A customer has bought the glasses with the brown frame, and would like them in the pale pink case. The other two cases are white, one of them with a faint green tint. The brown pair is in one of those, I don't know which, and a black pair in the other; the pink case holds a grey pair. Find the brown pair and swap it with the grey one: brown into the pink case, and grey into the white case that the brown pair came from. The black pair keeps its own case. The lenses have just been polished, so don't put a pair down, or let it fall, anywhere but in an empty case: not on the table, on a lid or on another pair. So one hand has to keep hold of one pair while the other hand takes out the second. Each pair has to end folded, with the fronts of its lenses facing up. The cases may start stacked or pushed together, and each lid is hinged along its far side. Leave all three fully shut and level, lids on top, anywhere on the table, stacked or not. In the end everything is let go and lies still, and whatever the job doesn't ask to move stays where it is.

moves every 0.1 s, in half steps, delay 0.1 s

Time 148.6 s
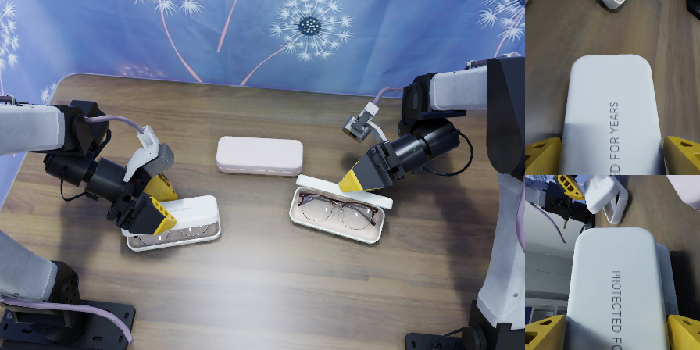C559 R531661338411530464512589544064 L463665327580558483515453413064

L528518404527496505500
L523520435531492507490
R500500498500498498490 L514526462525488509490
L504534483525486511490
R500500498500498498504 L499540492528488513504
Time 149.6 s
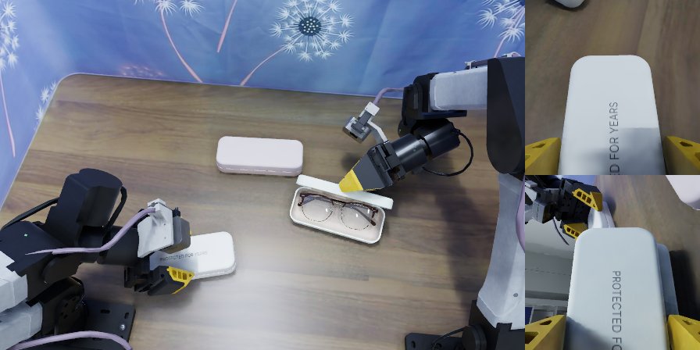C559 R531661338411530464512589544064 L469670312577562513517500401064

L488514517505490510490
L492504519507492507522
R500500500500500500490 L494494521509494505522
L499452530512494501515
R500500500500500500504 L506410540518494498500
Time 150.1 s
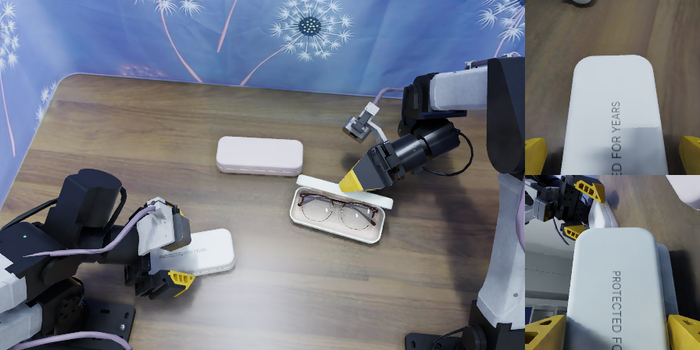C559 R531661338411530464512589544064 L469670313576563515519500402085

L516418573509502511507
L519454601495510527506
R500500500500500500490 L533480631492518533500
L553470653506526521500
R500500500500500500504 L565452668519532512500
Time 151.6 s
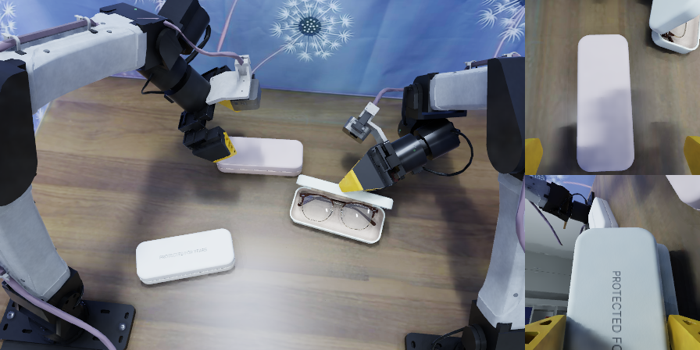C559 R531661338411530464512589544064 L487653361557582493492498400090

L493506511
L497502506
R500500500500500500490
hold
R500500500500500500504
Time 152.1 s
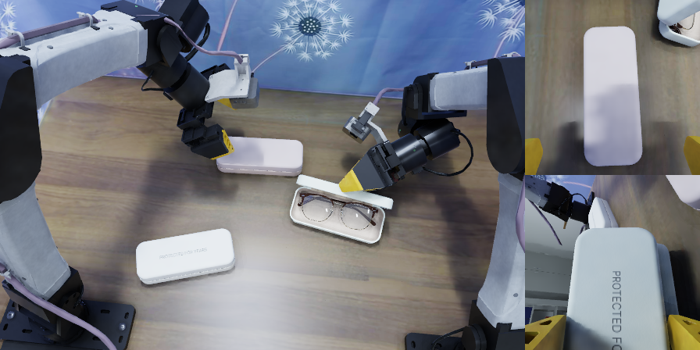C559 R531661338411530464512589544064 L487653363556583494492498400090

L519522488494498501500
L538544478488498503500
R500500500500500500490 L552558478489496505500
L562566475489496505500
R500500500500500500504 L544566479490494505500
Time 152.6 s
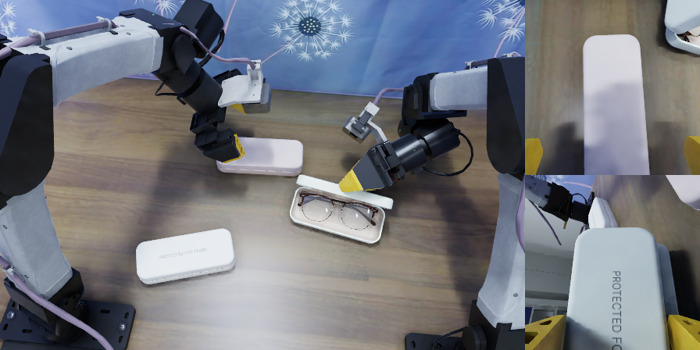C559 R531661338411530464512589544064 L494659363556582494491499400090

L524568479490494505500
L508564477490494505500
R500500500500500500490 L502560478492494505500
L499560476492496505500
R500500500500500500504 L495566474490498505500
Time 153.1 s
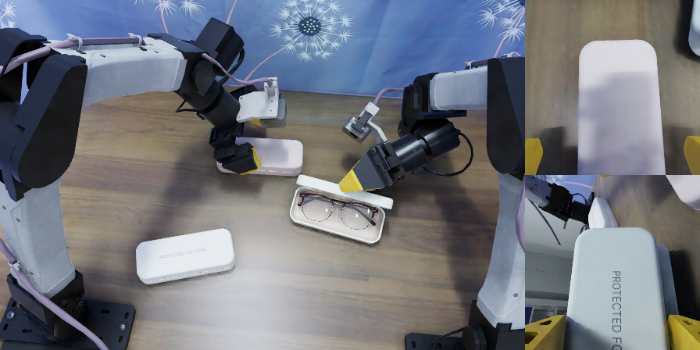C559 R531661338411530464512589544064 L498667363556583495493499400090

L495562476490498505493
L498554478492498503493
R500500500500500500490 L500534484496498502490
L502522486496498500493
R500500500500500500504 L500516486496498500490
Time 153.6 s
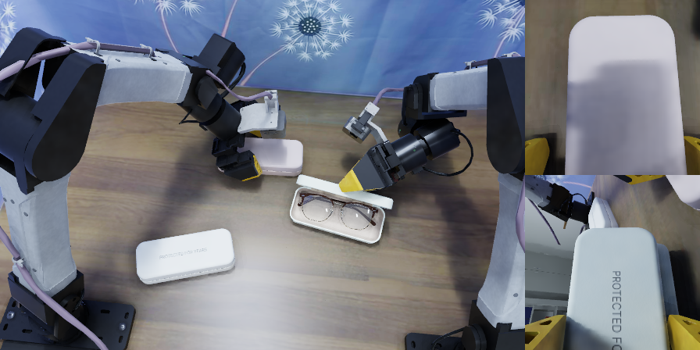C559 R531661338411530464512589544064 L498674364556583496493499400079

L500514486496498500493
L500514484496498502481
R500500500500500500490 L500514484496498502484
L503502490498498500492
R500500500500500500504 L505490493500498498494
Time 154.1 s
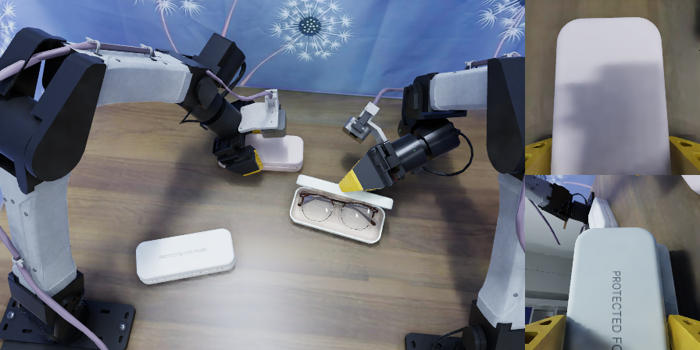C559 R531661338411530464512589544064 L498674364557582496494500400063

L486482481498492500494
L466474467496486500494
R500500500500500500490 L429480439492476503504
L403486422490466503500
R500500500500500500504 L393488427494460501500
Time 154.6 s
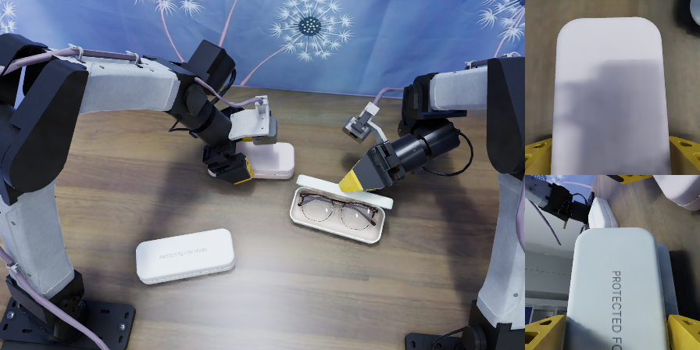C559 R531661338411530464512589544064 L491673358555584497500497400063

L399488439500456498500
L408484450504458496500
R500500500500500500490 L415480457507460493500
L444500466502472498500
R500500500500500500504 L469524471496484500500
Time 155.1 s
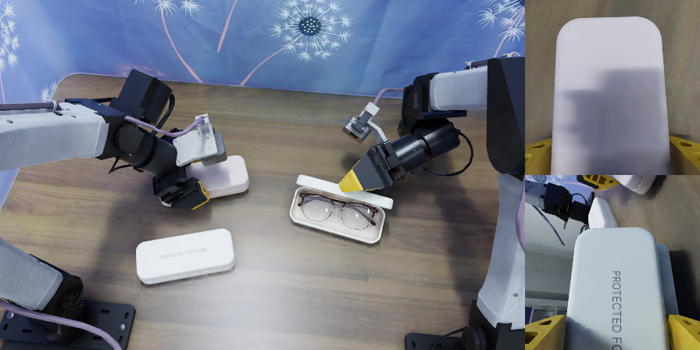C559 R531661338411530464512589544064 L470671346554583513526499403063

L490534481494492501500
L494532485494494501500
R500500500500500500490 L497526488
L497522488498496498500
R500500500500500500504 L497520488
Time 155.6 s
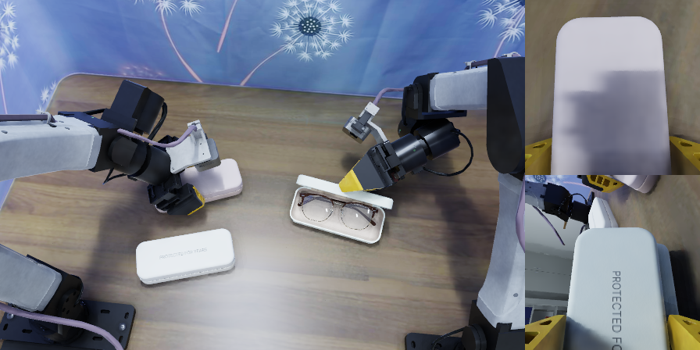C559 R531661338411530464512589544064 L469674346553583515528499404063

L497516488496498498500
L497514488496498498517
R500500500500500500490 L497514488498498498517
L490512485497496494520
R500500500500500500504 L482512480499492488510
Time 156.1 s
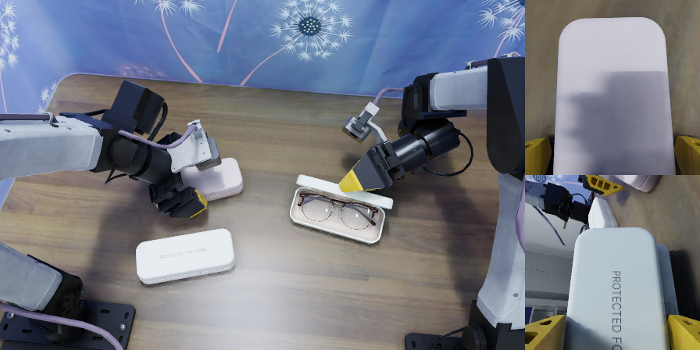C559 R531661338411530464512589544064 L470674347554583516528500404081

L483506478500494480505
L496492478501498472500
R500500500500500500490 L506480481504500467500
L510480477504502465500
R500500500500500500504 L518476478505506469493
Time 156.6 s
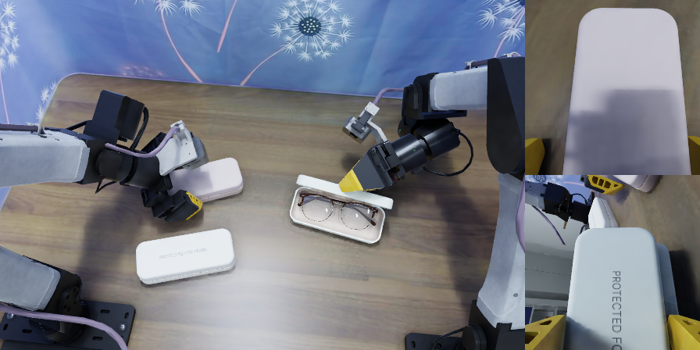C559 R531661338411530464512589544064 L467674348562575522533501406088

L524474479503510474493
L520480482502508480500
R500500500500500500490 L512488481498506486500
L506494479497502490500
R500500500500500500504 L504498479497502494500
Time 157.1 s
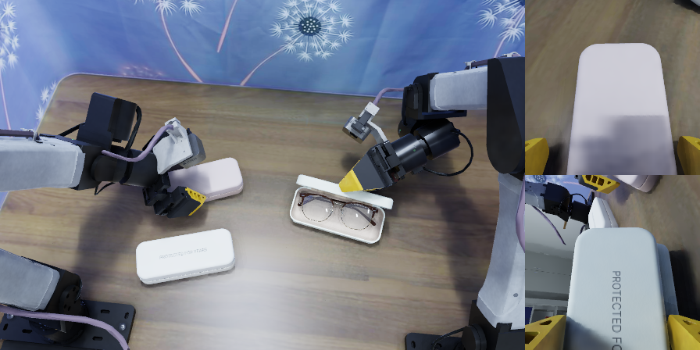C559 R531661338411530464512589544064 L470671348571567522529501404082

L502498480497500494500
L502498482497500494500
R500500500500500500490 L502498486
L503498492
R500500500500500500504 L501500494
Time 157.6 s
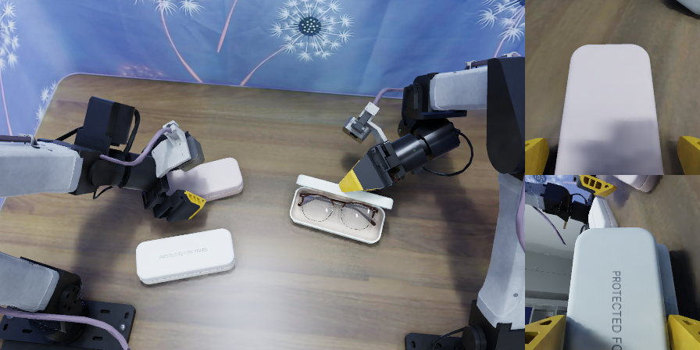C559 R531661338411530464512589544064 L470671346572566522529499404082

hold
hold
R500500500500500500490
hold
R500500500500500500504 L502500500500500500475
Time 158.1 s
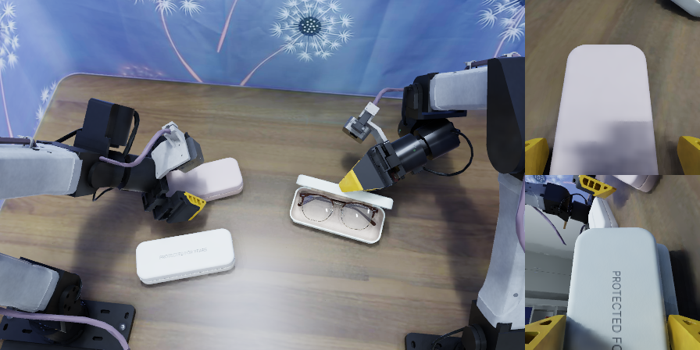C559 R531661338411530464512589544064 L470671346573565521530498404082

L500500500500500500475
L500500500500500502487
R500500500500500500490 L500500500500500502494
L500500500500500502494
R500500500500500500504 L498500500500500502494
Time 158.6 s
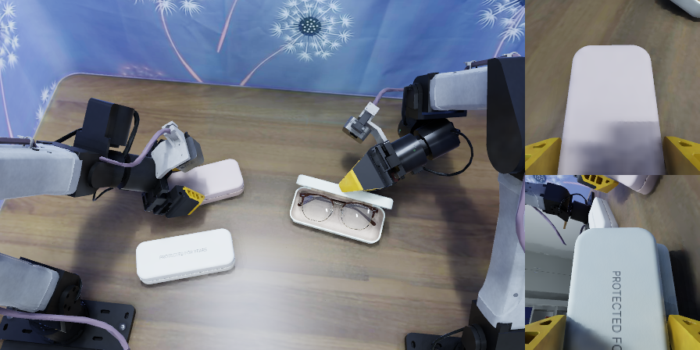C559 R531661338411530464512589544064 L470671346573565522530499405063

L501490526494500499504
L502480554489498495500
R500500500500500500490 L503476560477500490500
L500476558466500486500
R500500500500500500504 L499478550455502479500
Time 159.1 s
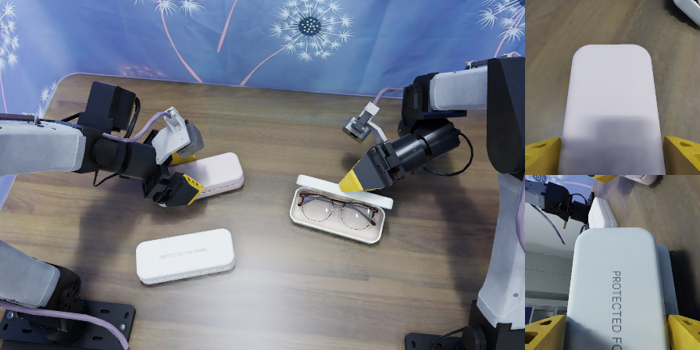C559 R531661338411530464512589544064 L470669350573567514531485406063

L500480552449504473500
L499484548442506468500
R500500500500500500490 L501486544442508466500
L502484536444506464500
R500500500500500500504 L505482526448504465500
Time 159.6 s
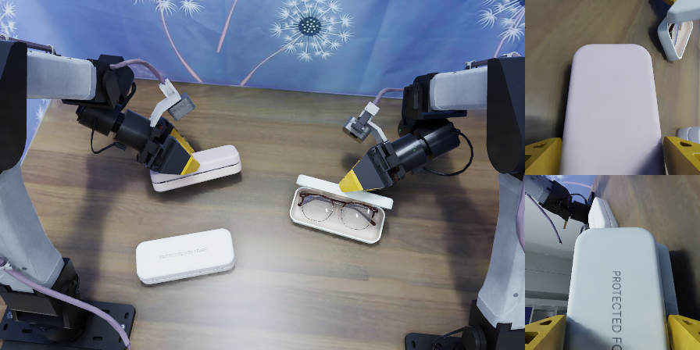C559 R531661338411530464512589544064 L468667355582555482527437427063

L507470509448500465500
L508460503446496468500
R500500500500500500490 L509470511473494475500
L507488525500494482500
R500500500500500500504 L505494526511494487500
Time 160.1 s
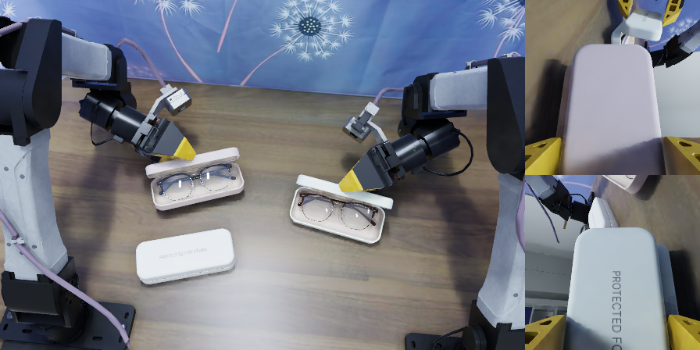C559 R531661338411530464512589544064 L469662352587531463515409461063

L503496524507496491500
L500500520505496491500
R500500500500500500490 L500502520503496494500
L500502514501496494500
R500500500500500500504 L501502508
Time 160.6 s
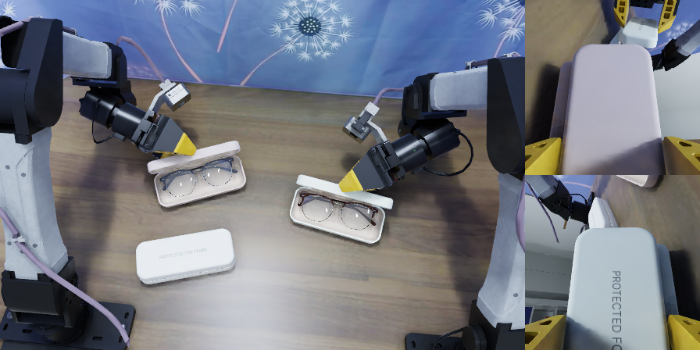C559 R531661338411530464512589544064 L469661354589529465513410459063

L500500504
hold
R500500500500500500490
hold
R500500500500500500504
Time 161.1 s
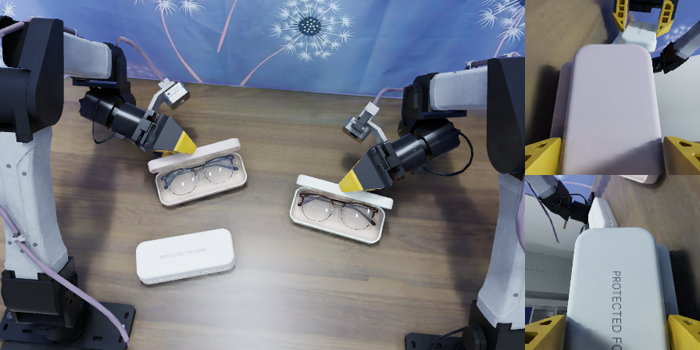C559 R531661338411530464512589544064 L469661355590528465512410459063

hold
R500502498500500500514 L500502500498500502514
R500504498 L500504498498500502505
R503506508502500500506 L497506508500500502507
R506506519 L494508519502498502500
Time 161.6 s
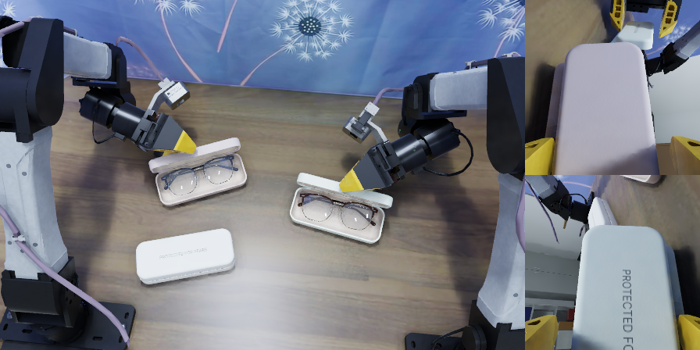C559 R531661338412530464512589544077 L469661355590528466512410459072

R509498529510502499504 L489500527508498503509
R516490532514504498505 L483488528513498505506
R518472532526504495500 L481470528525500509500
R518456534537502492500 L481456524534500514500
R509440505508520467490 L491444495504482538490
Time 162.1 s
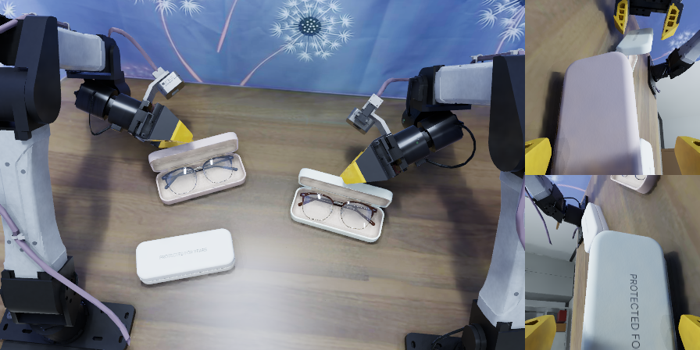C559 R533660343412535468515584552080 L467660362591531471514414450079

R498432480474542449490 L502434466468462558490
R491440477453564437495 L510442463447440568495
R485460490448576433500 L514466482446428572500
R476480479454582429489 L521486476450420580489
R473492457457586424489 L524496459455414585489
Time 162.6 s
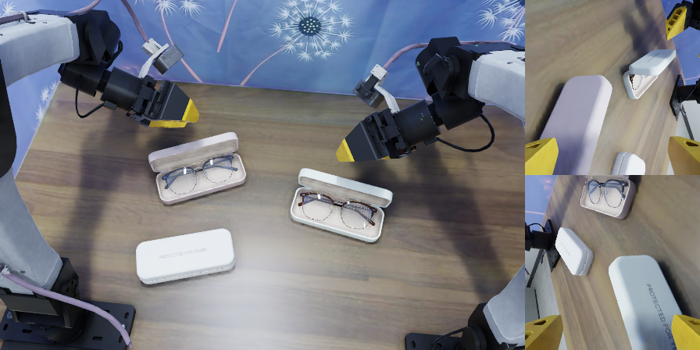C559 R531648345421561491552573545067 L469647362582556491548423457068

R471504439469590419495 L528504443468408590494
R475512438480594414500 L524514445482404595500
R510544424490592411500 L503552431491404600500
R545568415498588408500 L478578424497406601500
R566576406509578417500 L471580423510414591500
